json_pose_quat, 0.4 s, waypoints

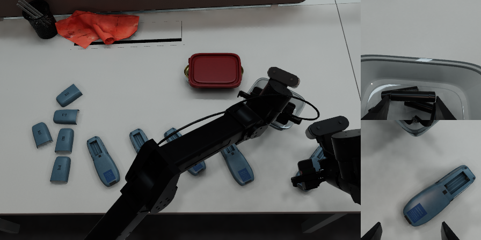R 269 -229 135, 48 13 -86, 27 -96 0, 53. L 484 -170 40, 66 -38 -65, -50 -86 0, 42. Camera 13 8 882, 43 9 -90, 5 -100 -8
{"right": {"position": [0.269, -0.229, 0.135], "rotation": [0.034, -0.957, -0.131, -0.258], "gripper": 0.053}, "left": {"position": [0.484, -0.170, 0.040], "rotation": [0.107, 0.878, -0.237, 0.402], "gripper": 0.042}}

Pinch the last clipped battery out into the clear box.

{"right": {"position": [0.268, -0.229, 0.135], "rotation": [0.034, -0.957, -0.131, -0.256]}, "left": {"position": [0.485, -0.169, 0.041], "rotation": [0.107, 0.878, -0.234, 0.405], "gripper": 0.055}}
